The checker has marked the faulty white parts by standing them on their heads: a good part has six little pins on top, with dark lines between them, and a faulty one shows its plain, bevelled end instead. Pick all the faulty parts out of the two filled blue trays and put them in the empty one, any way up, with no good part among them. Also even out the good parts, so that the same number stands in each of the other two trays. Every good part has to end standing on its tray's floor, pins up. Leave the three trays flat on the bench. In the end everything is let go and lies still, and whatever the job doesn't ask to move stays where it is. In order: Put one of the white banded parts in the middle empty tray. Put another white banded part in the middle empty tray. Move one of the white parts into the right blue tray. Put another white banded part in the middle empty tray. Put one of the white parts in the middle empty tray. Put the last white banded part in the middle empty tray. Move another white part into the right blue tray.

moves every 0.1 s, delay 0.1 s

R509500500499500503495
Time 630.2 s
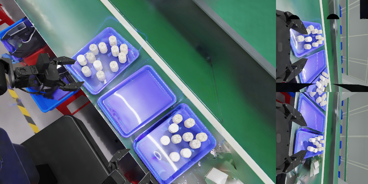C574 R506716245560558555568498427108e427697146 L440720338574559533542497409108e322706286

R519501500498501506495
R546498500495503507481
R561499502492503509483e587507546
R573499505492504509471e597481527
R572510501489503511479
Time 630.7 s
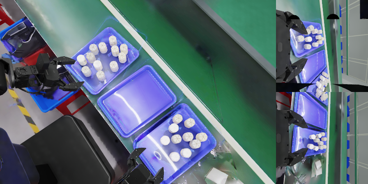C574 R521719245551572547567501426090e449702160 L440720338574559533542497409108e322706286

R557523502489502511474
R545529501490502510483e548469511
R522527502493501508485e529475501
R512521497494502504492
R502512500498500502500
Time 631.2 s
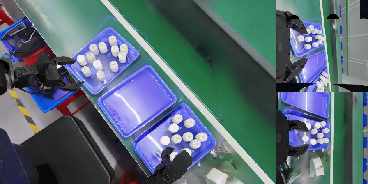C574 R543731246540586533564500423059e476688166 L440720338574559533542497409108e322706286

R500504500e502496497
Re502496496
hold
hold
hold
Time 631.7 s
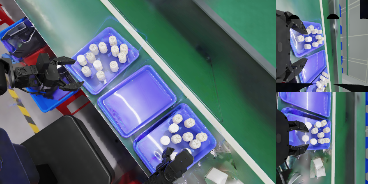C574 R543733246539586532564500423057e477687165 L440720338574559533542497409108e322706286

hold
R501506500
R501511499
R500520499e499495489
R499527500e499494488
R499527497
R498523498
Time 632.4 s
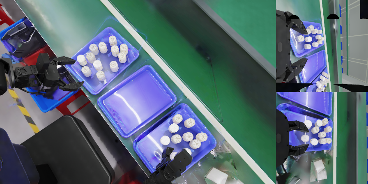C574 R544741246539586533564501423057e476686162 L440720338574559533542497409108e322706286

R500514498
R499510499
R500505499499500500460
R499503499499500500460
R500501500500500500460
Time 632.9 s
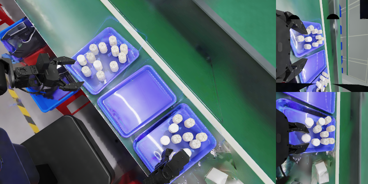C574 R544746245539587532564500423042e475687161 L440720338574559533542497409108e322706286

R500500500500500500465
R500500500500501500465
R500500500500501500465
R500493501
R500486501
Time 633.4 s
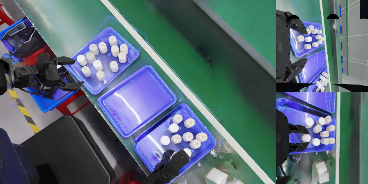C574 R543746245539587532564500423036e475687161 L440720338574559533542497409108e322706286

R502469501e510489498
R501457502e514484498
R494452507500497498490
R484454515500494499490
R482471517500494499490
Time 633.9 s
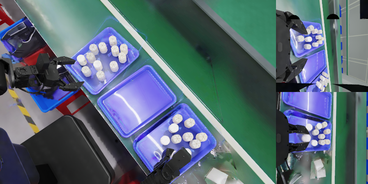C574 R540730248537587533565501424036e479682162 L440720338574559533542497409108e322706286

R485487515500496499490e507491499
R489497509e504493497
R498498501
R502499499
hold
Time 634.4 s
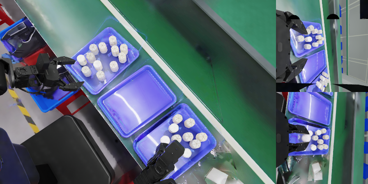C574 R534724252536587535569500428036e482680163 L440720338574559533542497409108e322706286

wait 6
R491500507500498500490
R482500514500496500490
R463500529501492500490
R451500538501490500490
R442500544501488501490
R442499545501488500490e504508526
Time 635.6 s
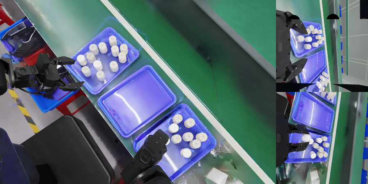C574 R520724263533587538576499435036e482683168 L440720338574559533542497409108e322706286

R442499546501488500490e505506529
R442499545500488500490
R452511537500489501490
R462523530501490501490
R480535514500492500490e491510503
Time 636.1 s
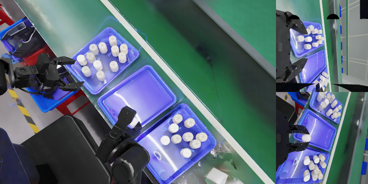C574 R495727283525586544587500450036e482688181 L440720338574559533542497409108e322706286

R489541504500493501490e491508493
R498537496499497500490
R498531496
R497521499
R497515499
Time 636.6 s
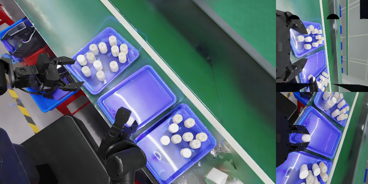C574 R492743286523586546590499457036e478692180 L440720338574559533542497409108e322706286

R497507500500500501521
R497503500499500501521
R498501500500500501519
R498500501500499500509
hold
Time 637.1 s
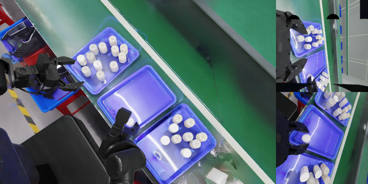C574 R492746286522587545590500457054e477692180 L440720338574559533542497409108e322706286

hold
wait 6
R500492501
R500484500
R504466501501502500500
R506453500501504500500
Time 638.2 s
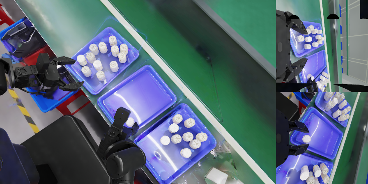C574 R491741285521587544590500457056e478691180 L440720338574559533542497409108e322706286

R527459491501510499500
R545472481501515499500
R558488471500518499500
R559495470500519499500
R558502469500519500500e506486479
